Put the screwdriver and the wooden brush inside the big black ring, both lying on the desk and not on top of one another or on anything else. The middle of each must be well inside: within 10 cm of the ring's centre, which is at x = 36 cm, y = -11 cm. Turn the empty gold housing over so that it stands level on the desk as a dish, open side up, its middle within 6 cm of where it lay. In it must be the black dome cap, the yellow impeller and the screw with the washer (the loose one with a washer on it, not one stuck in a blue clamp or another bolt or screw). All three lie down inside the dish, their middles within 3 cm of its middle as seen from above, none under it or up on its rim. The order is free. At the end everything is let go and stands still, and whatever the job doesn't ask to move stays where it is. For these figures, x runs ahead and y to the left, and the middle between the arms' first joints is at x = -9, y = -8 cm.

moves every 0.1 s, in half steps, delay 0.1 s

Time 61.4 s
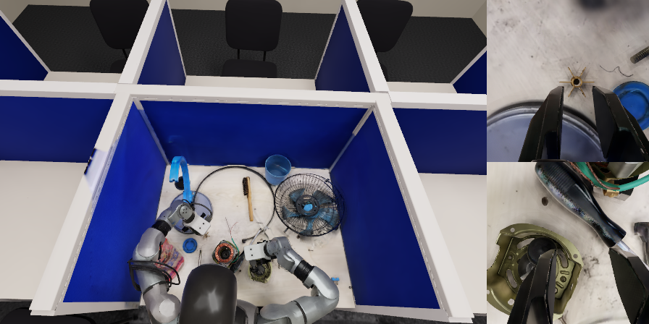C561 R512754286452587492481499598040e562701254 L463754308538588471442498418023e430697280

R495500527503454508500
R496500524503454508500
R494498523503454508500
R496498522503456508500
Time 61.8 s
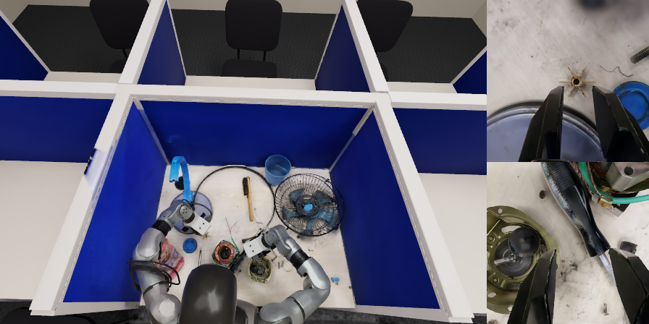C561 R510754290452585480454495589040e557703260 L463754308538588471442498418023e430697280

R496496520505458508500
R497496514503472506500
R499496512503474506500e477486530
R495494515503472506500e471482535
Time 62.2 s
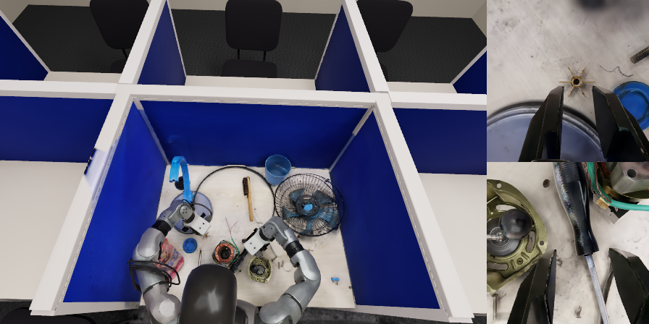C561 R510754292456585471435492576040e551705266 L463754308538588471442498418023e430697280

R491490515503472508500
R493496511501472508500
R493492513501470508500
R495492515501482508500
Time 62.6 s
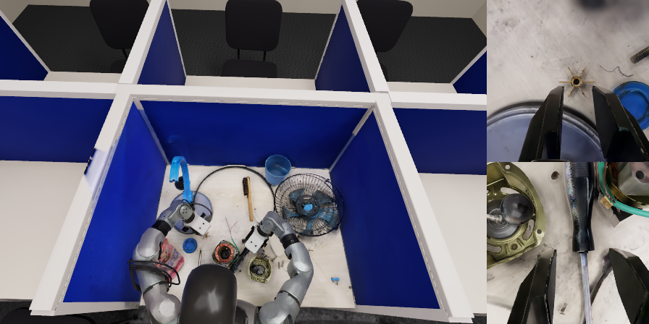C561 R509754294460584463422490562040e546703271 L463754308538588471442498418023e430697280

R497492510501492506500
R501492508
R493488507e501488506
R491488509e502488504
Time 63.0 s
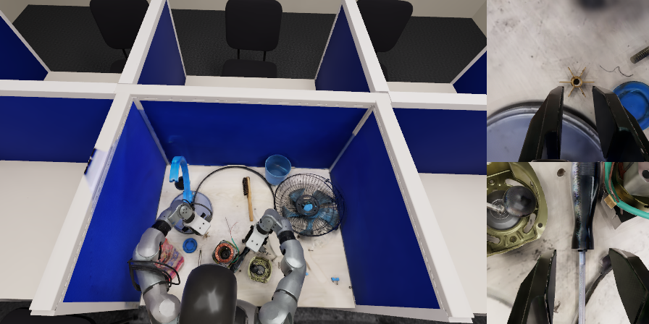C561 R510754294462583460418489556040e541704274 L463754308538588471442498418023e430697280

R493490507
R494496505
R498496504
R498496504
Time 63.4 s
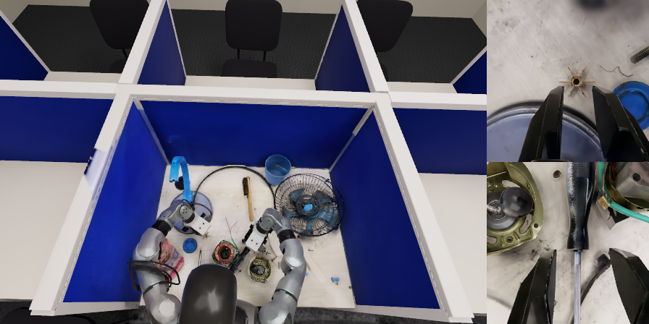C561 R509754295461583461418488557040e541703274 L463754308538588471442498418023e430697280

R498496502
hold
hold
hold
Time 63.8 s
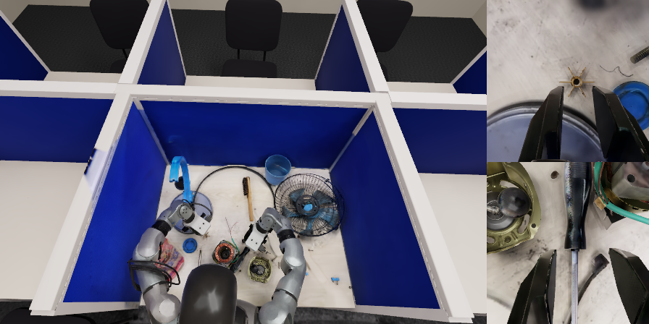C561 R509753295460583461418487556040e541703274 L463754308538588471442498418023e430697280

hold
R491516491502502500495
R482530484502502500495
R486532483
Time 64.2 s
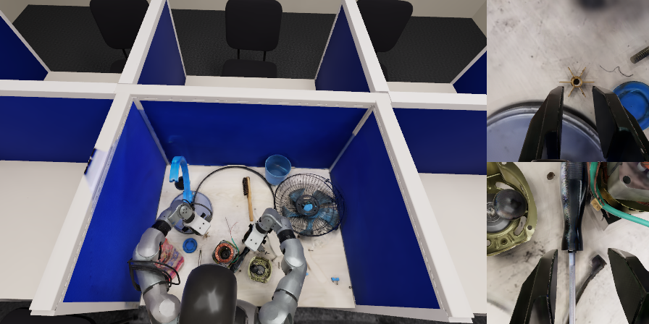C561 R508753295459583462419486557038e541703274 L463754308538588471442498418023e430697280

R489530485
R491530485
R493530485e494502503
R495526486e494498503
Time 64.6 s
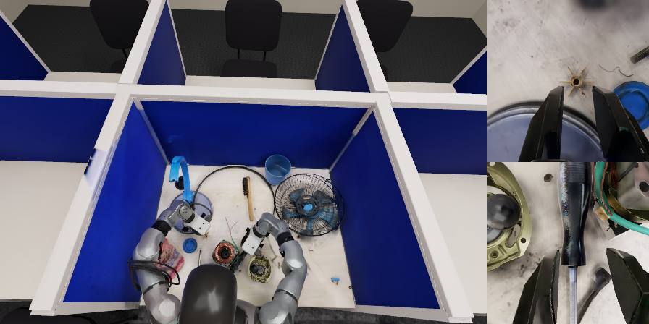C561 R505759293459583463419486558035e542704273 L463754308538588471442498418023e430697280

R497520488
R497518490
R497516492
R499520490
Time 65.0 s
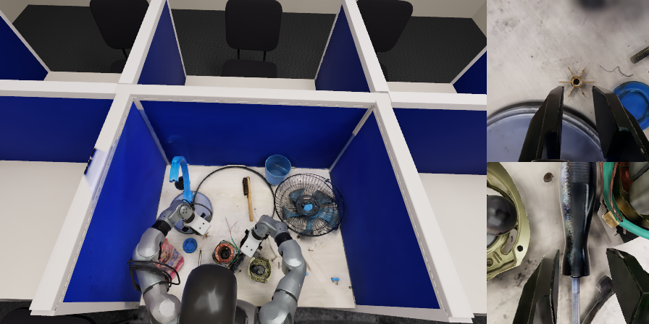C561 R504761292459584463419486558035e541704273 L463754308538588471442498418023e430697280

R499522488
R499516490
R501510492
R501508494
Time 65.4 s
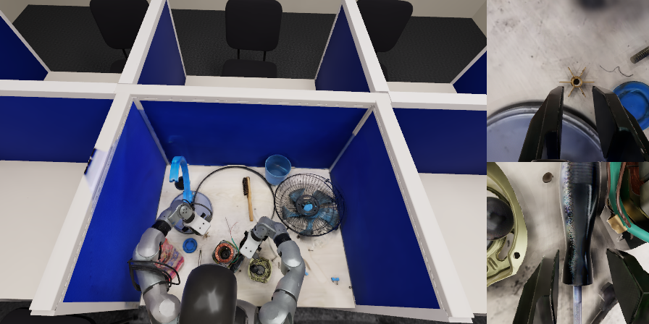C561 R504763291459583463419486558035e540705273 L463754308538588471442498418023e430697280

R501508494
R503508494
R503506494
R502504496
hold
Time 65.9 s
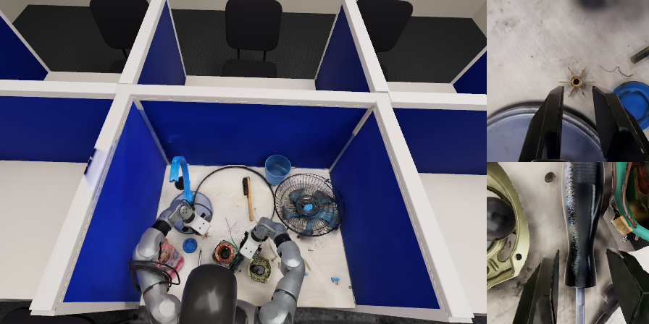C561 R504764291460584463419487557035e540706273 L463754308538588471442498418023e430697280

hold
hold
hold
R500500498498502500465
R500500500498502500465
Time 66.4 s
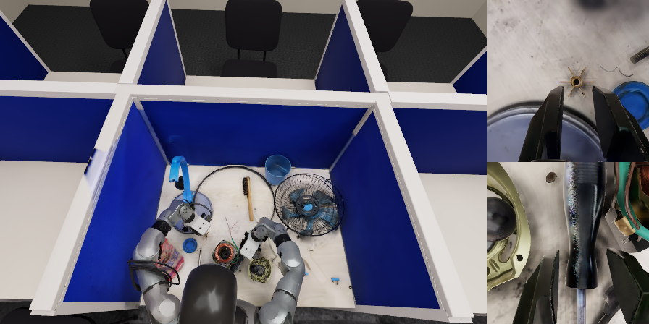C561 R504764290460584462419487557029e540706273 L463754308538588471442498418023e430697280

R498500500500502500478
R498500500500502500478
R500500500500500500478
R514488499500490500490
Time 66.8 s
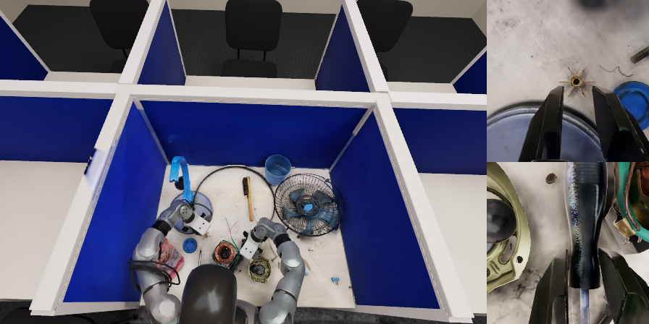C561 R504764290460583462419488558022e540706273 L463754308538588471442498418023e430697280

R530478495498480500490
R539444506496484504490
R544418522495494507490
R535402531493516507490
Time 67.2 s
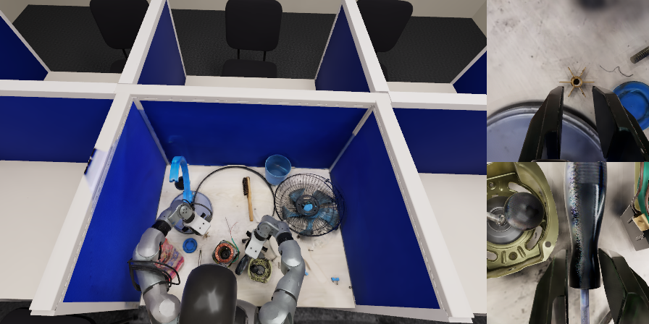C561 R510759290464583457415490551022e541704273 L463754308538588471442498418023e430697280

R527400532494532503490
R521408526494542499490
R508416521492544497490e545424486
R502424522492546497490e533428487
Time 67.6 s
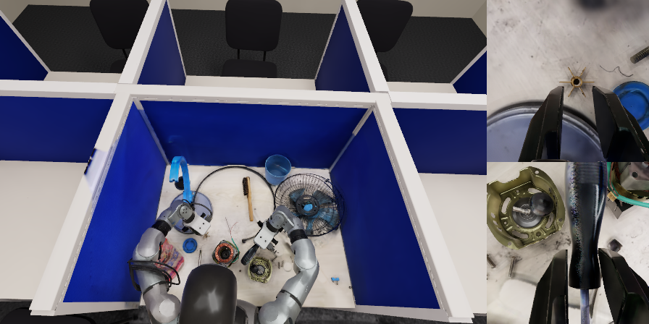C561 R517743295457582462426492567022e549695272 L463754308538588471442498418023e430697280

R502432520492546497490
R500454518492548497490
R497458526496548496490
R491472531498548496490
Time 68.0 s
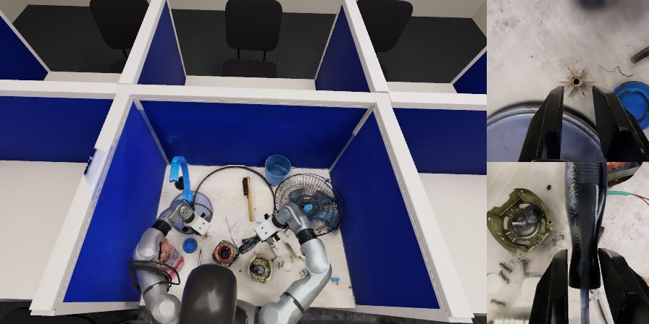C561 R518733299451582472447497585022e554684269 L463754308538588471442498418023e430697280

R489480535500550496490
R488490537502550498490
R488494539502550498490
R484502540504550498490
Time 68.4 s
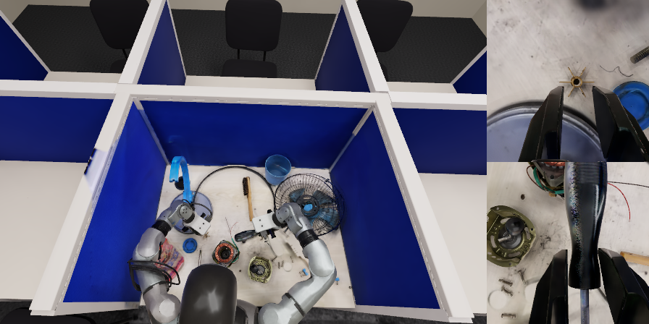C561 R517731304447584486473499596022e556680267 L463754308538588471442498418023e430697280

R482506542504550498490
R482512542504550498490
R480516544506550497490
R476518544508550497490
